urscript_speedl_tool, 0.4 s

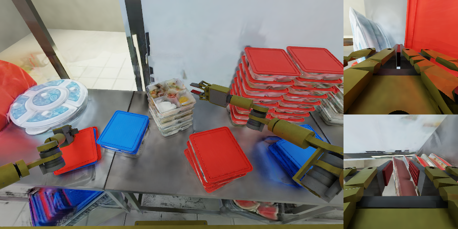R 121 583 695, -75 21 62, 15 98 -14, 35. L -565 769 543, -30 67 68, 28 74 -61, 0. Base. Head 0 49. Camera 810, 0 76 65, 100 0 0

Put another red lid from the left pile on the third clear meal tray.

speedl(in_tool([0.000, 0.000, 0.000, 0.00, 0.00, 0.00]), a=5) # right
rq_move(143) # right
speedl(in_tool([0.005, 0.066, -0.078, 0.01, 0.01, 0.00]), a=5) # left
rq_move(255) # left
set_base([0.000, 0.000, 0.000])
set_head([0.00, 0.00])
